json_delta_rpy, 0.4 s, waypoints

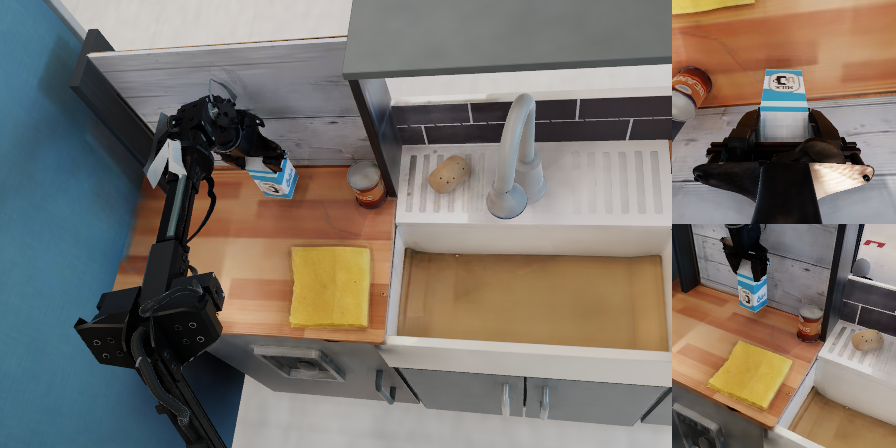R 423 78 110, 24 -5 -97, 12 99 -2, 39. Camera 9 -246 797, 41 27 -87, 11 -96 -24

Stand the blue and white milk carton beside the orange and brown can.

{"arm": {"position": {"x": 3.4, "y": -74.1, "z": -18.0}, "rotation": {"roll": 0.3, "pitch": -1.0, "yaw": -0.7}, "grip": 0.44}}
